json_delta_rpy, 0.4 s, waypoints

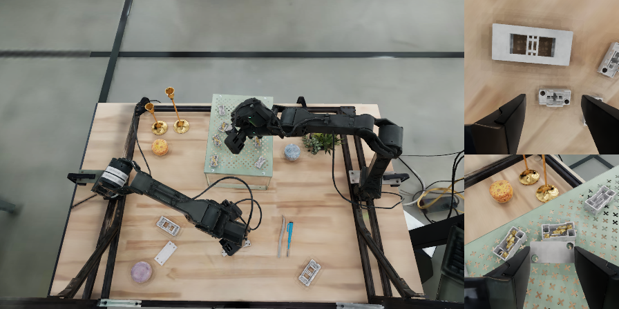R 166 20 197, 35 65 -67, 84 -54 -9, 35. L -146 50 61, 6 -15 -99, -77 -64 5, 47. Camera -310 10 1022, 42 1 -91, 1 -100 -1

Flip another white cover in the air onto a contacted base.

{"right": {"position": {"x": 5.9, "y": 2.2, "z": -2.5}, "rotation": {"roll": -0.9, "pitch": -3.0, "yaw": 1.3}, "grip": 0.00}, "left": {"position": {"x": -5.6, "y": 0.9, "z": -8.1}, "rotation": {"roll": 4.0, "pitch": 0.5, "yaw": -1.1}, "grip": 0.59}}
